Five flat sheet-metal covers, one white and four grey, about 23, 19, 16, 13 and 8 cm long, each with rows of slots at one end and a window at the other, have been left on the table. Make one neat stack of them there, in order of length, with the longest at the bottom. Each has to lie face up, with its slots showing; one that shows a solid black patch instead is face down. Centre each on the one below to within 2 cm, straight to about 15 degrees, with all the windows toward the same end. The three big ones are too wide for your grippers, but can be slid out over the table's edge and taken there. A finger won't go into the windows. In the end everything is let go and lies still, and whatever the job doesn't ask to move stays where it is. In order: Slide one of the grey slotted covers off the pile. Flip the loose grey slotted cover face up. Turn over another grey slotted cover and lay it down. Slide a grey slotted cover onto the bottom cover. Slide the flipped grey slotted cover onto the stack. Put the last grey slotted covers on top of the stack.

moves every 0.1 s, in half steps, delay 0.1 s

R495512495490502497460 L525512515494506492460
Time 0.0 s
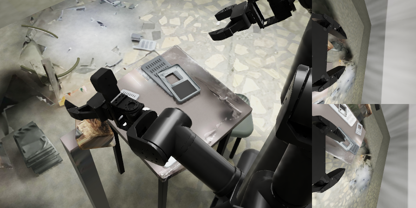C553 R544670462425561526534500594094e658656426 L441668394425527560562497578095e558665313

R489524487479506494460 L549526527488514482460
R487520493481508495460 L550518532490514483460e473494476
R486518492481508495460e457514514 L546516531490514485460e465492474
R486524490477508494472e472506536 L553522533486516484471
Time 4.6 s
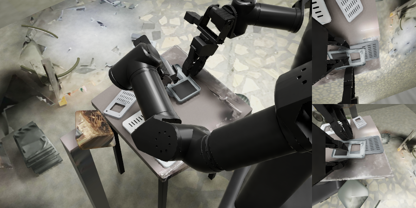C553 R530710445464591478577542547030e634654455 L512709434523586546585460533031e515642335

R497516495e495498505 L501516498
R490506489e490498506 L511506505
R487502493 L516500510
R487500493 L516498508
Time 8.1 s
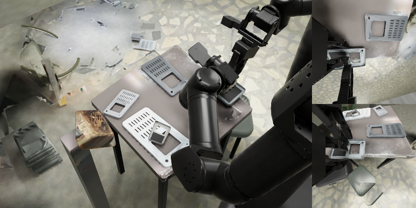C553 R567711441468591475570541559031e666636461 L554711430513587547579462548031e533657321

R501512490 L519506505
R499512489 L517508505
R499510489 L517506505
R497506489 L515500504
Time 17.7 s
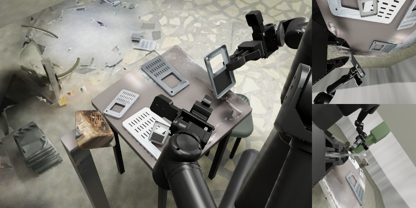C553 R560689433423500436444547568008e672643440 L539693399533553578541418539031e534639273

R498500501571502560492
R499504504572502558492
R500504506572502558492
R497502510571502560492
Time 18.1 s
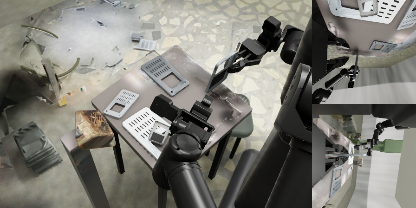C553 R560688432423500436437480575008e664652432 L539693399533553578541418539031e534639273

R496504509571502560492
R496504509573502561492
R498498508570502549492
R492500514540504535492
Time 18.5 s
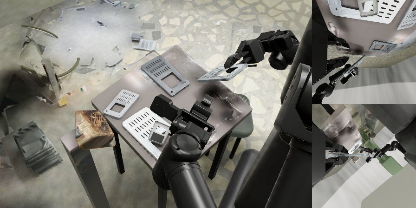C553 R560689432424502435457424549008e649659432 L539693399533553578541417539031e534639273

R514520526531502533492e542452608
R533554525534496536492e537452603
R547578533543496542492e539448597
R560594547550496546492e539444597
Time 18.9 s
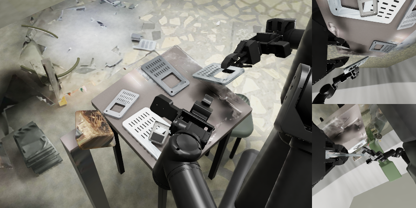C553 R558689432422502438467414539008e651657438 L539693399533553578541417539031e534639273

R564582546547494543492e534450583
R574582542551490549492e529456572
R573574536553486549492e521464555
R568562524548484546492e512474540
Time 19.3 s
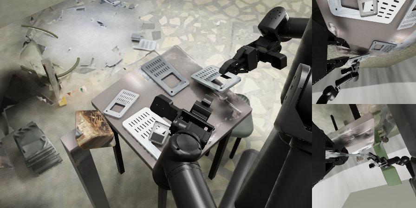C553 R559702437419503442478406525008e654653446 L539693399533553578541417539031e534639273

R554548508537484539492e504486524
R532536496523488523492
R509526496512496509492
R499518502507500506492
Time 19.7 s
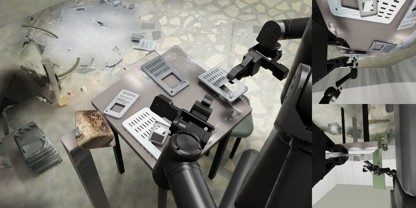C553 R567711439423500436498400503008e655650450 L539693399533553578541417539031e534639273

R500514500503500503492
R500512500
R499512502
R498514501
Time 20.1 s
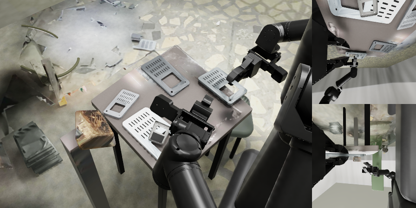C553 R567713439423500436500400500008e654651450 L539693399533553578541417539031e534639273

R498514501
R499510502
R500504500
hold
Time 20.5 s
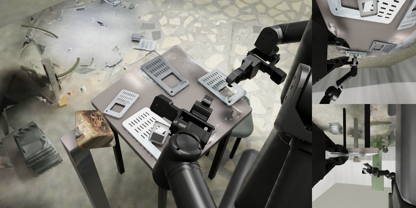C553 R567715439423500436500400500008e652652450 L539693399533553578541417539031e534639273

hold
hold
R499502502502500501540 L491488485506498493540
R499502502502500501540 L482476473512494487540
R517502515500500500540 L473478462510492484540
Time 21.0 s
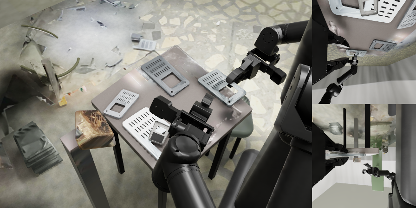C553 R567715439423500436500400500022e652652451 L539690397534549580537415536048e534637271

R534502528500500500540 L477478461511492482537
R542484536501502490531 L477478463510492484526
R543460534499504481521 L480480466510492486516
R533460525500504485509 L486486476506494491506
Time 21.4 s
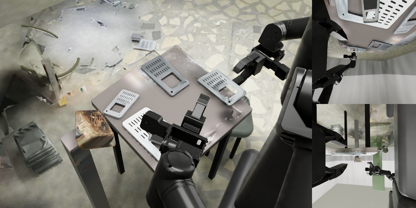C553 R572713444422502438496400501070e656649452 L534685391535537586524408530091e534630265

R513454507500504484500e552462507 L487490478504494491500
R500440494498506475500e556462498 L486484476507494489500
R502434494500504475500 L484484475507496489500
R490442485500504475500 L484484473507496489500
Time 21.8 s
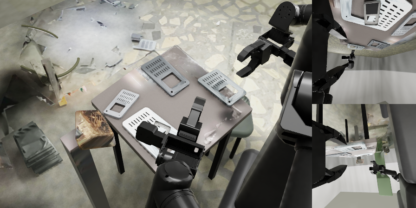C553 R573702445420514441481402503075e666642452 L531681386533530589516405526095e534625261

R472446474499506473500 L483482471509494488500
R474454474497506479500 L486486476507494489500
R467472469497506479500e524482494 L488486476507494489500
R455488459498508475500e521482499 L486482474509494488500
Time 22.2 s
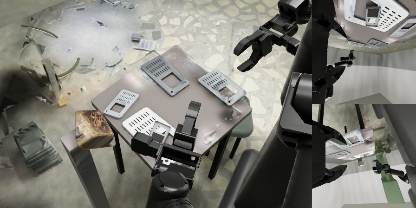C553 R568692441421527445464407506075e672640448 L528677381532521592507402520095e533620259

R463494453498504477500 L486486476507496489500
R461494451498504477500 L486486476505496489500
R453494450499504473500 L484482473507494489500
R455488451498504477500 L486486476506494491500
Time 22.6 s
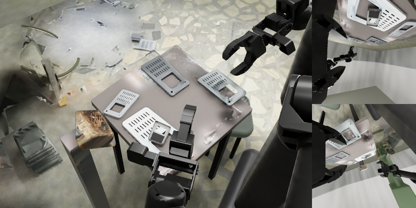C553 R559691434425541449448415509075e674639447 L525673377530513595498401514095e533616258

R451488452497506479500 L486486476507496489500
R447492451496506476500 L484482473509496488500
R451490452495504480500 L486484476507494489500
R448494453497506479500 L488484476507494489500
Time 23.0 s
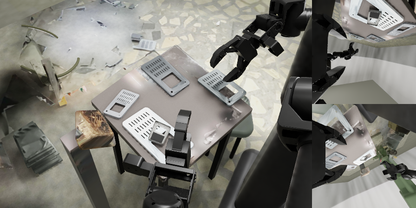C553 R549691425431553451434426513075e671644444 L522669372526505596490401508095e532612257

R445500450498506475500 L486482474507496487500e499488496
R447496451497504481500e449538489 L486486476507496489500e501490496
R448500455497506481500e441538489 L485484478507494489500
R446506453498506475500 L486482476507494487500
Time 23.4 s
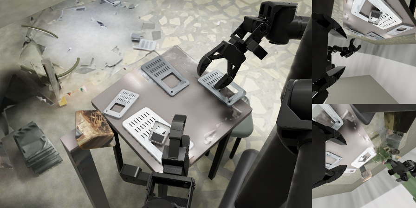C553 R539692416439564453423439518075e661652440 L519666367523497597482402501095e531609256

R449500449497504479500 L486484476507496489500
R446500453497506479500 L493494486503498495500
R446506453498508475500 L499500496
R448504453497506479500
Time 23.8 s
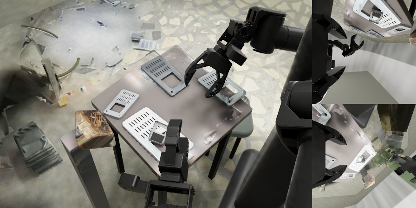C553 R529693407449574456414455523075e646659434 L517663363520492598476403497095e530606256

R448508453497504479500e411516499
R448518455498506475500e403510508
R450516456498504477500
R450522454498504477500
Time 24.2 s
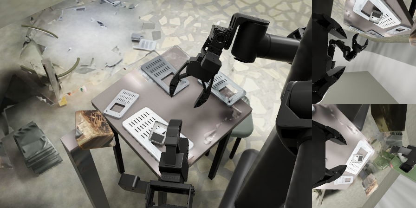C553 R519696398460581456409471528075e628663431 L517663363520492598476403497095e530606256

R451530458498506475500e404492502
R455530459500506477500e410486513
R468520481504504486500
R474516481501502490500
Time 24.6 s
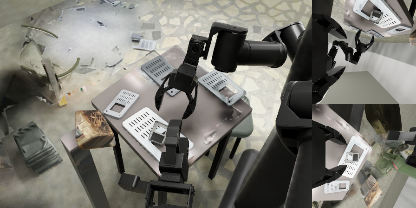C553 R510700390472585456407486533075e610662430 L517663363520492598476403497095e530606256

R478520482499502487500e449484512
R478518482499502487500e447482519
R481514493503502490500
R486512492502502492500
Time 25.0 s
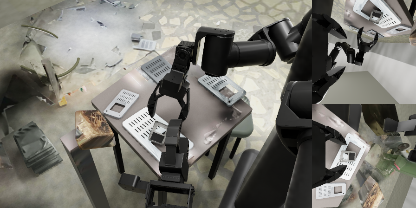C553 R506703386478587456406493534075e601659431 L517663363520492598476403497095e530606256

R488510491502502494500e469486515
R489510495502502494500e471484523
R491508504
R492510500501502496500
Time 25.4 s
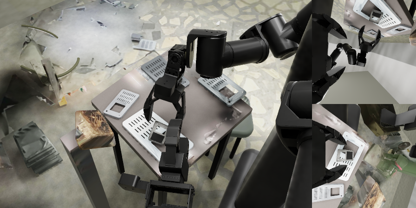C553 R503705384481588456407497535075e595657433 L517663363520492598476403497095e530606256

R491508494500502494500
R491506496e475484518
R496504501e484486523
R499504512
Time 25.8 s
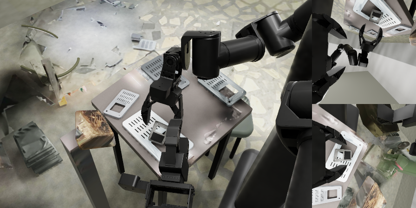C553 R502706382483588455407500536075e592655433 L517663363520492598476403497095e530606256

R500502506
R499502504
R498502506
R500502506
R501504504
R501504504
R501504504
R501504504
R501504504
R501502504
R501502504
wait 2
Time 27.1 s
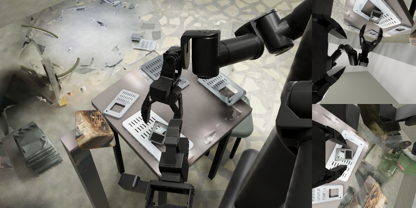C553 R502706383483588456407500536075e591654434 L517663363520492598476403497095e530606256

hold
R500514500
R501524498
R503526497499502498500
R502520494e495494511
R500512494e493492519
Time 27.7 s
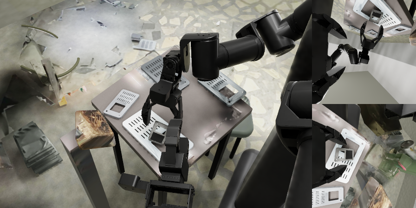C553 R502710383483588456407500537075e592655434 L517663363520492598476403497095e530606256

R498512506
R497512503
R500514500
R501514498e495494513
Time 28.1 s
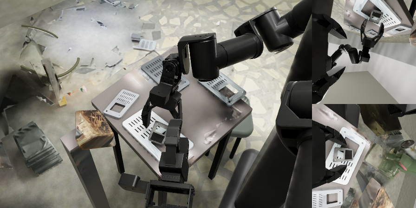C553 R502713383483588456407500537075e591654436 L517663363520492598476403497095e530606256

R501510496e493492517
R498504506
hold
hold
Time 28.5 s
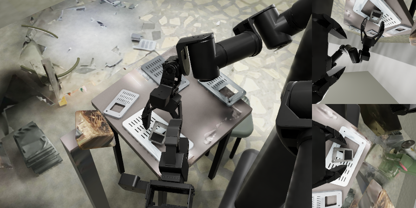C553 R502714382483588456407501537075e590653438 L517663363520492598476403497095e530606256

hold
hold
R499500502502502501469
R499500502502502501469
R501498498499500502475
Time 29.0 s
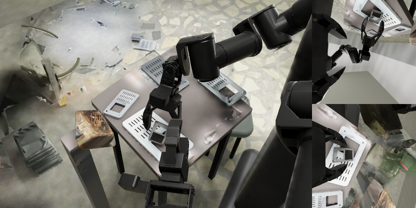C553 R502714383483589457407500538062e590653438 L517663363520492598476403497095e530606256

R501498498499500502490
R501498498498500499491e492490516
R501498498498500499490e489488518
R499476504
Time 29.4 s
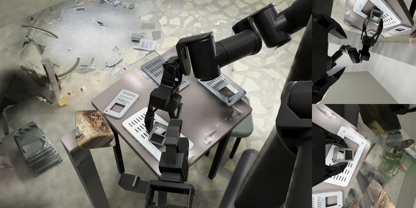C553 R502714383482588456408501538055e590652439 L517663363520492598476403497095e530606256

R501452498
R502438501490500506490
R508438508480502511490
R516448517472506513490e561512545
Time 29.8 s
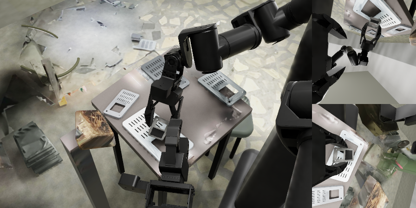C553 R502707383481587454408500538055e589651442 L517663363520492598476403497095e530606256

R519452515467506516490e572514540
R519456522467506516490
R520456518465506514490
R520456520465506514490
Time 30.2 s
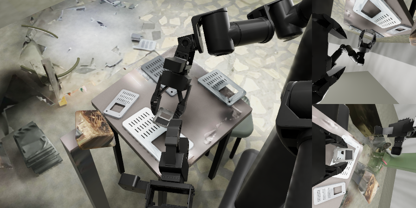C553 R506697386471573438409500542055e603654450 L517663363520492598476403497095e530606256

R519456522465508514490
R521460522465508514490
R521460522465506514490
R521460524465506514490
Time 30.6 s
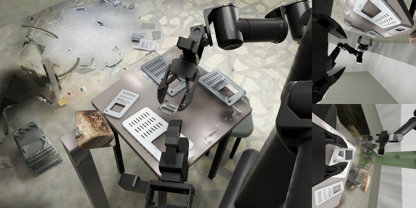C553 R510687390461549422411502545055e619657450 L517663363520492598476403497095e530606256

R520462526468506512490
R523464525466506512490 L506498526
R523462523466504512490 L511496553
R523464523466504512490 L514488566
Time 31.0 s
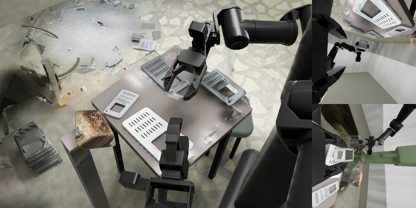C553 R515678394455524414412505547055e628658448 L517664367520493598477403498095e531609256

R519460522465504514490 L512488565
R519462522464504511490 L514488566
R519462522464504511490 L513488568
R511480513480502507490 L508490541
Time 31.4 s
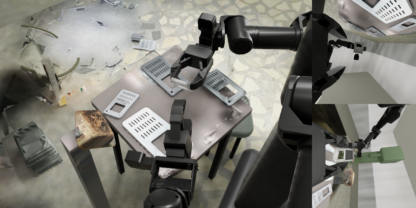C553 R519669399452498412412509547055e633660444 L520663380520493598476403498095e535620258

R512484511484502506490 L505492535
R513472514479502509490 L506496539
R513476512477502508490e504502493 L510492542
R507488506486500505490e501500502 L506494524
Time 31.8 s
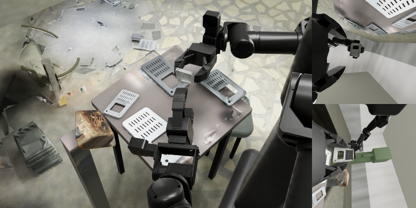C553 R521664402452482414412511547055e634660440 L522662388520493598477403497095e536626261

R507494504491500502490 L503496519
R507484506490500506490 L503498521
R507486506490500506490 L505496522
R505490505491500504490 L504496518
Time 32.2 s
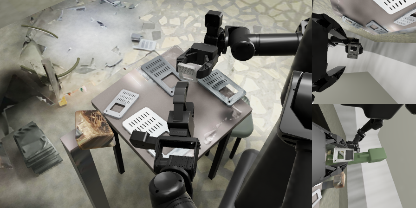C553 R523661403452474416412512546055e635661440 L522661392520492598477403497095e537630263

R505492505491500502490 L504498516
R505492503493500502490 L503498513
R505490503493502504490e503498505 L505498514
R505490503493502504490e502498507 L503498513
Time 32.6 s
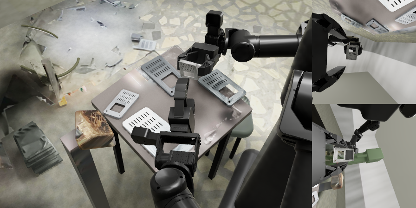C553 R523659404453469418412513546055e635661439 L523661395520492598477403497095e537632264

R504498501 L503498511
L500498506
hold
hold
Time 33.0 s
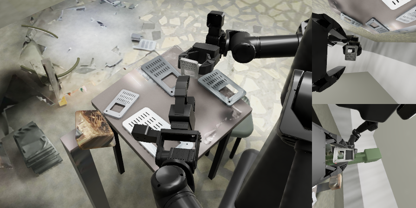C553 R524659404453466419412513546055e635661440 L523661396520492598477403497095e537634266

hold
L503498519
L503496536
L504492538
L501494527
L503496521
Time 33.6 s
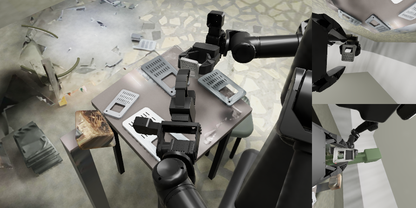C553 R524658404453466419412513546055e635661440 L524660402520492598476403497095e538637269

L503498519
L504498518
L502498515
L502498515
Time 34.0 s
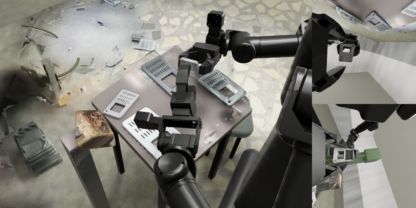C553 R524658404453466419412513546055e635661440 L525660406520492598476403497095e538640271

L502498515
L501500513
L500500506
hold
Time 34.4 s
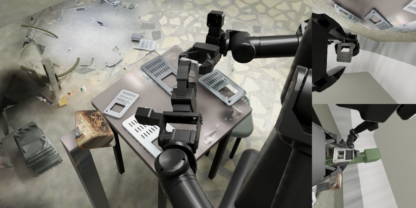C553 R524658404453466419412513546055e635661440 L525659409520492598476403497095e538641273

hold
hold
L500502500500500500469
L500502500500500500469
L500502500500500500473
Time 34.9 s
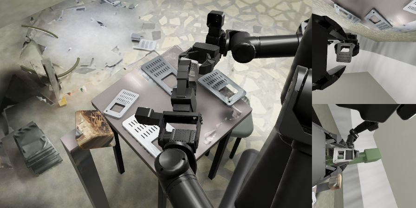C553 R524658404453466419412513546055e635661440 L525659409520492598476403497085e538642273

L500500500500500500486
L500500500500500500491
L500500500500500500491
L500500500500500500491
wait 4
R500500500498500499520 L501500498
